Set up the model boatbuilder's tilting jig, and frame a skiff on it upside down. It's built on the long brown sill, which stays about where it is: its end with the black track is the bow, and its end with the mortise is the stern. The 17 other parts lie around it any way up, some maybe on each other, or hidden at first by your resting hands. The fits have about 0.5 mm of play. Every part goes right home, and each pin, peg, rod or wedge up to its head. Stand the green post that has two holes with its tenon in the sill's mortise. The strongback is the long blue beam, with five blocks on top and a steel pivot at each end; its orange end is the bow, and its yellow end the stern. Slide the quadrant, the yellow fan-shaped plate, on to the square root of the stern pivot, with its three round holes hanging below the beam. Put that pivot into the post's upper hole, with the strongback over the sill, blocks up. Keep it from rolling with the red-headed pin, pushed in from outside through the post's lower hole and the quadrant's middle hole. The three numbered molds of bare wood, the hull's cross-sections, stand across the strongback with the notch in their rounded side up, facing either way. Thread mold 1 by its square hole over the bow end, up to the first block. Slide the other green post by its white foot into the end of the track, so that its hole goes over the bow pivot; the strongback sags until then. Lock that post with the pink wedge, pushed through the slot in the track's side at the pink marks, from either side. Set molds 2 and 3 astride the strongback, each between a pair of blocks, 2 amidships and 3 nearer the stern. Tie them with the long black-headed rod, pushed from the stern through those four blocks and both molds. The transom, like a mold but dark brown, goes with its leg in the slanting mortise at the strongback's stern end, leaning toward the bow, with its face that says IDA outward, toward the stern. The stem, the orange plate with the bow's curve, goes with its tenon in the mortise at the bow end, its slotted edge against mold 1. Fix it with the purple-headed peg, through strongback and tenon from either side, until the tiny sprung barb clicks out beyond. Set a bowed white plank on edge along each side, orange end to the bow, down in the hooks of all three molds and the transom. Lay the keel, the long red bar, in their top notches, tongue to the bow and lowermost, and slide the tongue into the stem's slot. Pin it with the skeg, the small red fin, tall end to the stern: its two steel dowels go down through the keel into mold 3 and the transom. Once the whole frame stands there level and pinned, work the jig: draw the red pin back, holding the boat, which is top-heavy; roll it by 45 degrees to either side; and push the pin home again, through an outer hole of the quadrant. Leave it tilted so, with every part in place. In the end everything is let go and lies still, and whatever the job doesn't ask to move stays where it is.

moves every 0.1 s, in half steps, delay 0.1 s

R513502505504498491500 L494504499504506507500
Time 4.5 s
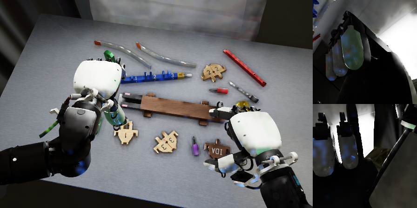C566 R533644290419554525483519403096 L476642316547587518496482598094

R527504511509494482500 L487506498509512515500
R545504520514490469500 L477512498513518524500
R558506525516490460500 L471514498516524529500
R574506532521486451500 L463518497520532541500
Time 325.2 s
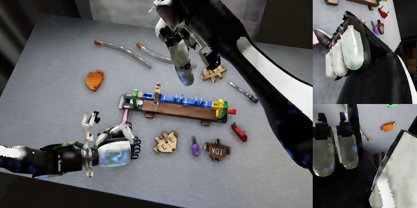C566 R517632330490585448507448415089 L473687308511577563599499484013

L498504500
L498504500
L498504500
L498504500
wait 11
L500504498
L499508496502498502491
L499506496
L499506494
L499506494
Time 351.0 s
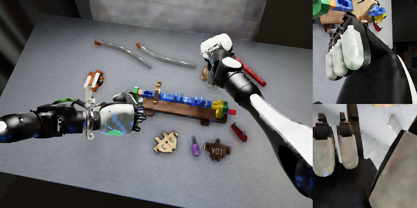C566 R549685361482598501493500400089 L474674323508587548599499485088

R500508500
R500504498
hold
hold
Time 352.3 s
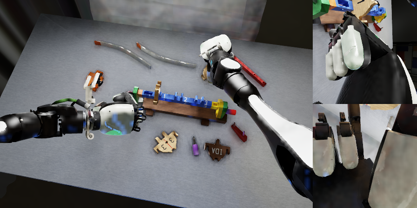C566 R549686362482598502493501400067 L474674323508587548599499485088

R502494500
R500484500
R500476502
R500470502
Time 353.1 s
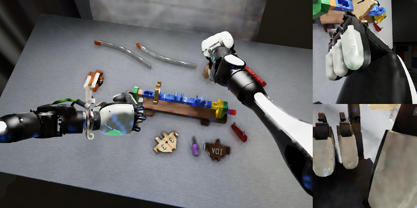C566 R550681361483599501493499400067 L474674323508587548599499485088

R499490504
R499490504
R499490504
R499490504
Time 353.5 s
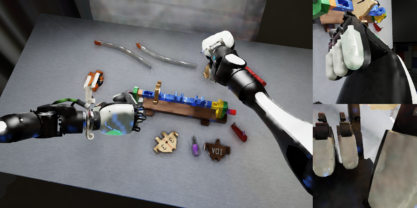C566 R550680361483599501493500400067 L474674323508587548599499485088

R499492504
R498496502
hold
hold
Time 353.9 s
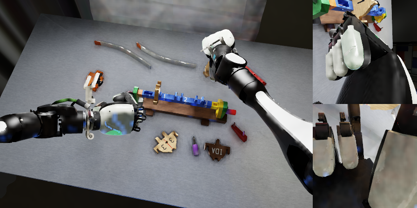C566 R549679361482598501493500400067 L474674323508587549599499485089

R496492493501496504490 L505486503510506498500
R495486485500490508490 L511472504518510496500
R494472471501482516490 L515456505530516496500
R492460459502478522490 L522444508538520494500
R489442437506468529490 L528432509547522493500
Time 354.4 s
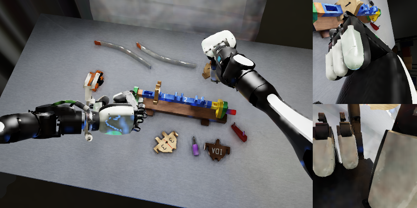C566 R547674355470596499507501400067 L478665325517572567596502473089

R483430418507462537490 L535422511556524493500
R485422403512460540490 L543424510558526493500
R485420397516462540490 L547424511560526494500
R482420391520466539490 L551430512562524494500
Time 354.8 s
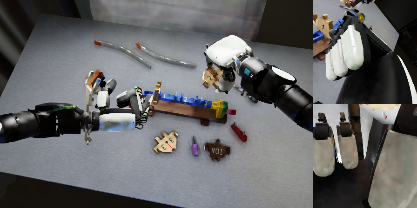C566 R543658337449586497533516407067 L486648328533535587590515459089

R475422387515472546490 L557434511562524496500
R476430391520474539490 L562442506560526496500
R482434400523476532490 L564444503562526496500
R482442408518482529490 L563450500563526498500
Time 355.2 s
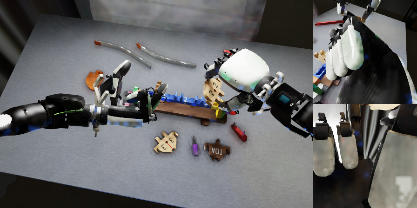C566 R538646319431572496542536416067 L496637329548499588583531455089

R484448420517486525490 L564452495563526498500
R484456432515490522490 L565454489563526500500
R487464444512492518490 L564456485563526500500
R489472455509494513490 L563460479563528500500
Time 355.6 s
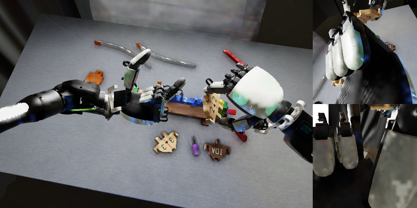C566 R534636305421561498542552426066 L509626325565458563574555460089

R493480465508496509490 L561464478564528502500
R496490480503498505490 L556468474564528503496
R498498492 L554468473564528503500
L549472472562528504500
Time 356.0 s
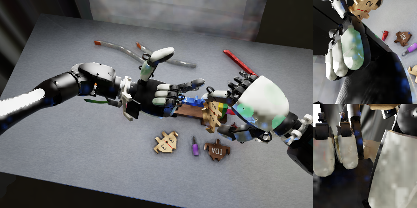C566 R534634302419559498541555428066 L518621321575441530566571474089

L545476473562528504500
L542482473562528506500
L538484474562528506500
L530488478565528507500
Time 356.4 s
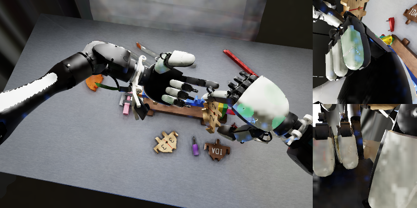C566 R534634302419558498541555427066 L526618314580443481558581500088

L525492481565526507500
L516496491565524507500
L512500498565522507500
L503504505565522509500
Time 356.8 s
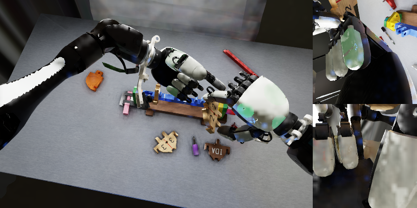C566 R534634302419558498541555427066 L527618312577462449555579525088

L498508509565522509500
L496510513561520510500
L496512511559520511500
L497512507553520510500
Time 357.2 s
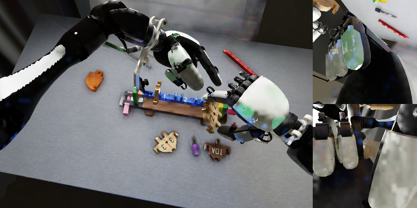C566 R534634302419558498541555427066 L525622314569497428555567550088

L500512502545520509500
L507518495532516508500
L512524487521510504500
L514528481509506502500
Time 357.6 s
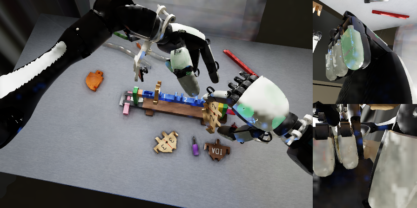C566 R534634302419558498541555427066 L526625314561520423558555560088

L514530479
L507522486
L503512493
L500504498
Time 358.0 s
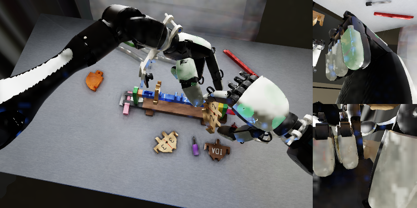C566 R534634302419558498541555427066 L528628312559520422558555559088

hold
hold
hold
hold
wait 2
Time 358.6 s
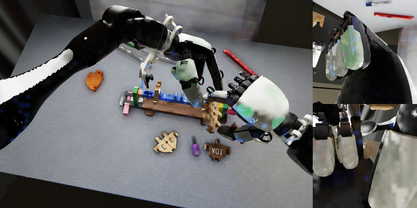C566 R534634302419558498541555427066 L528629312560521422558556559088

hold
L505510495502500502500
L508520490
L509522486
L509522486
L508518488
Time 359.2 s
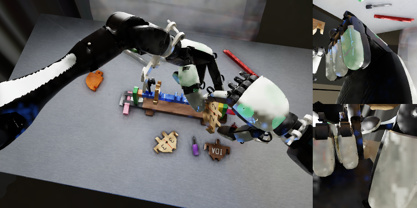C566 R534634302419558498541555427066 L530633309559522423558556560088

L506516489
L505510493
L505508495
L504504499
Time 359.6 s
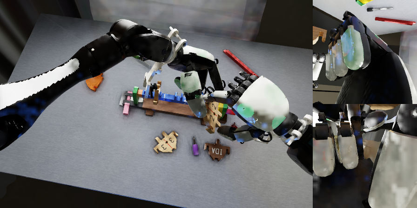C566 R534634302419558498541555427066 L530635308559522423558556560088

L502500498
hold
hold
hold
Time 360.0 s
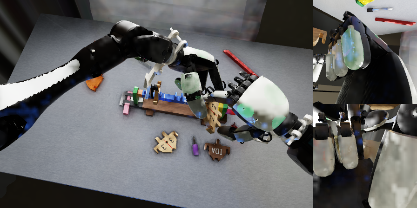C566 R534634302419558498541555427066 L531635308559522422558556560088

hold
L500500500502500500460
L500500500500500500460
L500500500500500500460
L500500500500500500460
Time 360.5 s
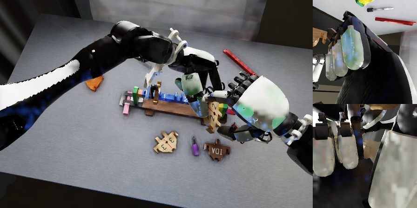C566 R534634302419558498541555427066 L531635308559522422558555560070

L500500500500500500460
L500500500500500500460
hold
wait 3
R500500500500500500515
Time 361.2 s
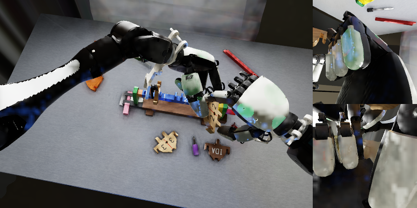C566 R534634302419558498541555427066 L531635308559522422558555560069

R500500500500500500515
R500500500500500500512
R500500500500500500508
R500500500500500500506
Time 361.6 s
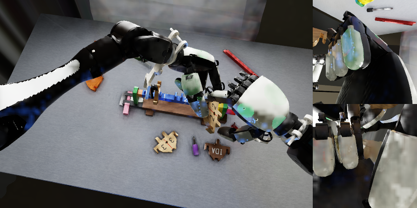C566 R534634302419558498541555427071 L531635308559522423558555560069

R500500500500500500505
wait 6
R508484500 L493504514504500509490
R516468501 L487510527508500519490
R545468501498508492507 L477514549515500532490
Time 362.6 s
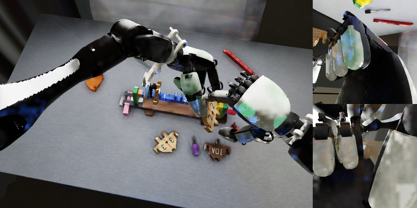C566 R536631301419558497541554426073 L527637312557531424552558563069

R569476500496514489507 L473514560517500542490
R597510497489522478512 L469518569520500551490
R615538493484526473511 L466522576524498558490
R618556489480526469513 L473526567523498555490
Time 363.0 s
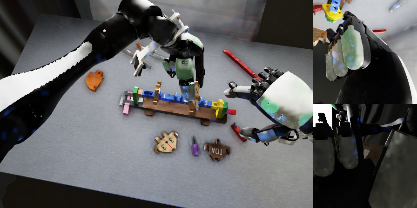C566 R553634300427569502537542417081 L518642327542561432528563573069

R616560487480526469510 L482530553520500549490
R602554488482522473510 L494540530511502536490
R589548486483520477508 L503550516507502525490
R573540489486516482507 L504552501503500514490
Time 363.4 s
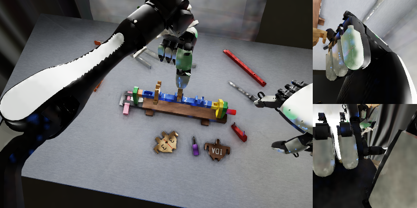C566 R572644298441580503530525408088 L516650333527574438513561578069

R561534490487514484505 L502544498
R547528493491510487500 L502524500
R536520495494508491500 L500508500
R520512498495504497500
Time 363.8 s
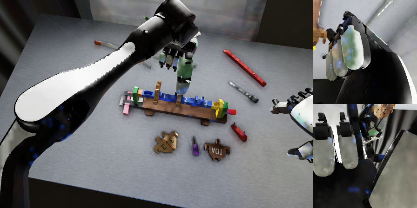C566 R580649296447585502526518405089 L516655333525574438512561578069

R506504501
hold
hold
hold
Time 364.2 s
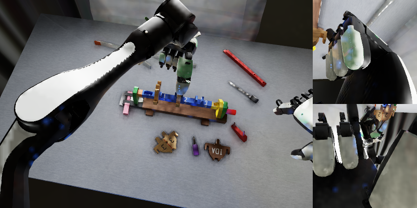C566 R581650296447585501525517405089 L516655333525574438513561578069

hold
L500504500
L500510500501500504490
L500510500
L500510498
L500508498
L500508498
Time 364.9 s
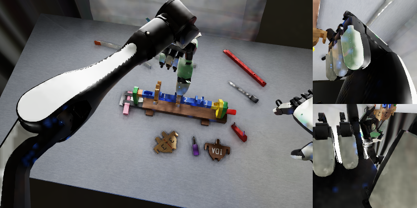C566 R581650296447585501525517405089 L516656333524575438512561578069

L500510498
L502510498
L502516498
L500522498
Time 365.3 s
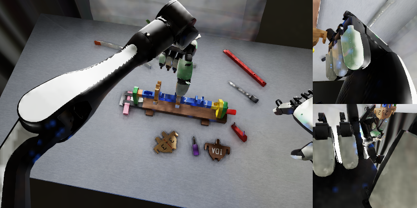C566 R581650296447585501525517405089 L516658333524575439512561579069

L500518498
L500510498
hold
hold
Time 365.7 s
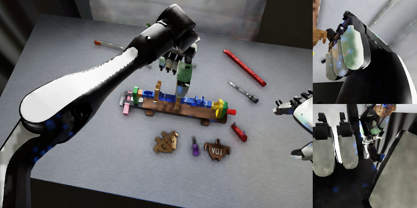C566 R581650296447585501525517405089 L516660333524575438511561578069

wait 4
L500504500
L500510502
L500514502500500498490
L500514500
L500512502498502498490
L500512502
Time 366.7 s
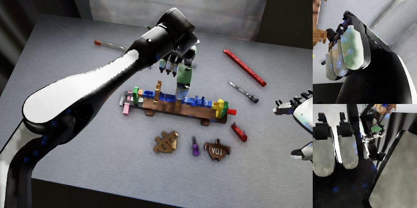C566 R581650296447585501525517405089 L516663333524574437512562578069

L500508502
hold
hold
hold
L500502500500500500517
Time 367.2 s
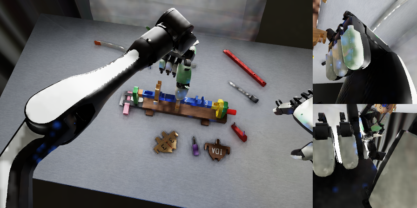C566 R581650296447585501525517405089 L516663333524574437512562577069

L500502500500500500517
L500502500500500500514
L498500498500500500508
L498496500500500500506
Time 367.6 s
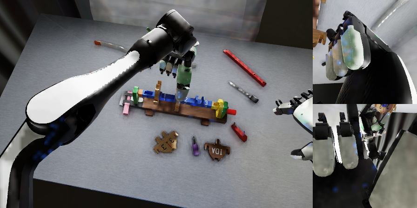C566 R581650296447585501525517405089 L516664333524574437513562577076

L500496500500500500505
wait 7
R484504499505492495500 L497486505
R465506499509484492500 L494472511
R436512495510472490500 L496458519502498500507
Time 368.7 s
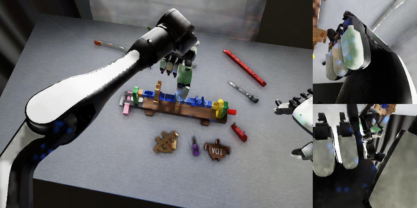C566 R580650297451587502530519407089 L516661334524574437513562578077

R417516494516462487500 L497454525506498499507
R394522493521452482500 L502468512504500499513
R378526490522446479500 L507484496500502500512
R365528486526444478500 L502488489496500501511
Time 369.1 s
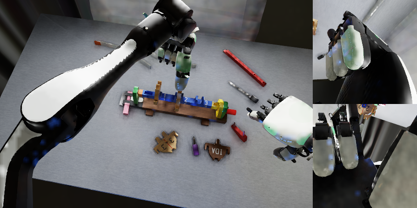C566 R560654296467594503565525428089 L515654337525575439513560579085

R362528485528442478500 L498484488494500501508
R363530480528442478500 L499486494496500501506
R366530482532442477500 L500494498498500500505
R369534479533444479500 L500500498500500500505
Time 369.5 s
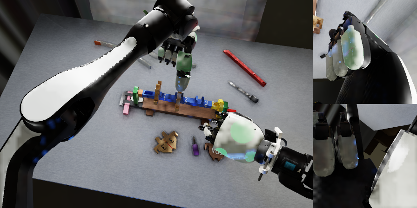C566 R538659295481597514589524460089 L515653336525574438512562578088

R372536481535444479500
R382542481535448479500
R393544483536452478500
R416548486531460480500
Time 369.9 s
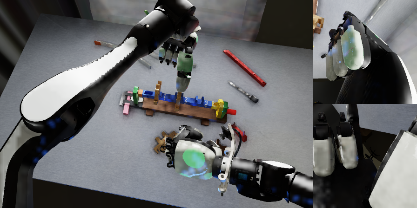C566 R514667292488592538599512504089 L515653335524574437513561578088

R435552491527466480500
R457554498520476486500
R474556503513484491500
R489550506505492495500
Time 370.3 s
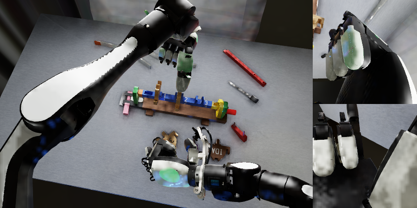C566 R506676293489587548598501520089 L516652335524574437513561578088

R497544507
R498524502
R500512498
R500504498
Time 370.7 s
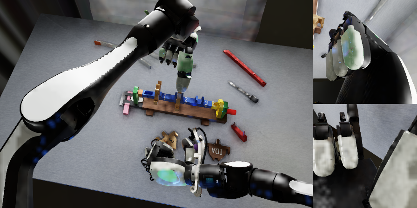C566 R506680294489587549598500521089 L516652335524574437513562578088

R502504498
R502504498
R502502498
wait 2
R500512502
R500522502
R499526504
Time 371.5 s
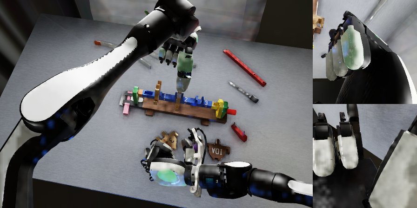C566 R506683294489587549598500521089 L516652335524574437513562578088

R499522504
R497516505
R499514504
R501510504
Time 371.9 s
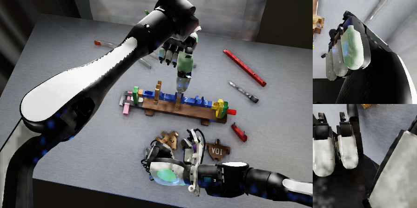C566 R505685295489587548598500521089 L516652335524574437513562578088

R500506502
hold
hold
hold
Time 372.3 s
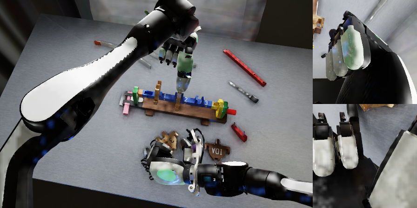C566 R505686295488586549598501522089 L516652335524574437513562578088

hold
hold
R502502500500502500460
R502502500500502500460
R502502500498502500460
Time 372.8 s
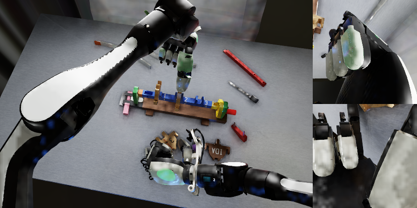C566 R505686295489586549598500521069 L516652335524574437513562578088

R500500498498500500460
R500500498498500500460
R498500498500500500460
R498496500
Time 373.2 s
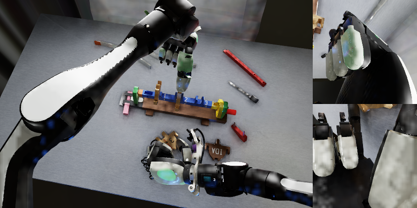C566 R505686295489587549598501521069 L516652335524574437513562578089

R500492500
R500484500
R500476500
R500468502
R497460505
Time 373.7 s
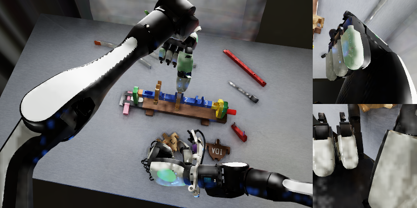C566 R506684294490588547598500520069 L516652335524574437513562578089

R497466505
R496472503
R496482503
R497486505
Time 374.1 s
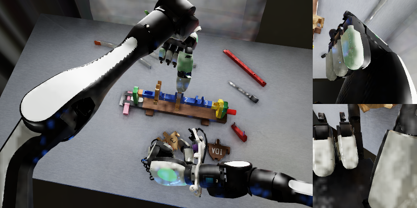C566 R506681294490588547598500520069 L516652335524574437513562578089

R495490505
R497490507
R497490505
R495490505
R497492505
R498494502
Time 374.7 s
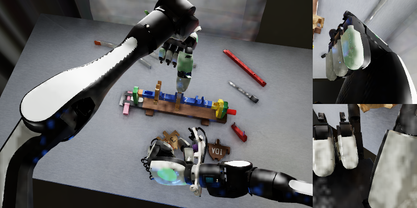C566 R506680294490587548598500520068 L516652335524574437513562578089

hold
hold
hold
R507496507494508501490
R519490513488518502490
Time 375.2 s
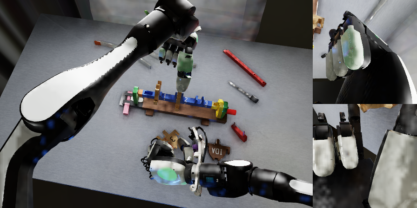C566 R506679295490588546598502517068 L516652335524574437513562578089

R533482522480528504490
R542480526474534503490
R554470534472544504490
R562464536469552506490
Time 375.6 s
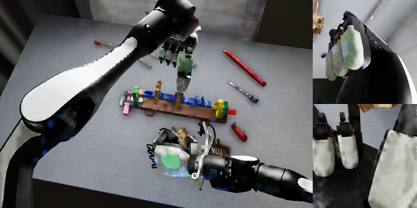C566 R513675299497594533600505495068 L516652335524574437513562578089

R566458536465558509490
R566456536465558511490
R562452533468560513490
R558450533470560512490
